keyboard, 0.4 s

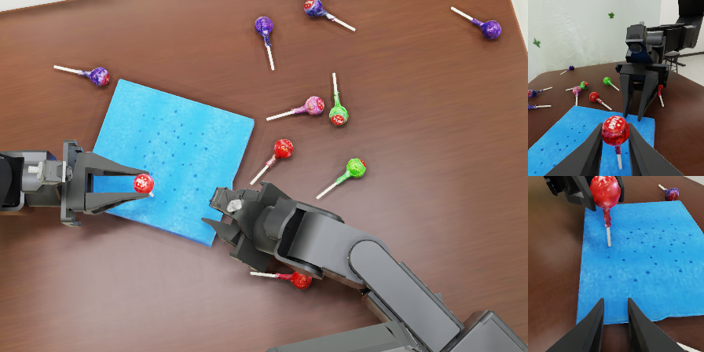R -65 1025 201, -76 56 33, 39 -1 92, 23. L -156 971 227, 100 6 1, 0 9 -100, 24. Camera 1055, 0 97 24, 100 0 0

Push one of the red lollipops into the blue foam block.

L> d1 f7 w1 k1 x24
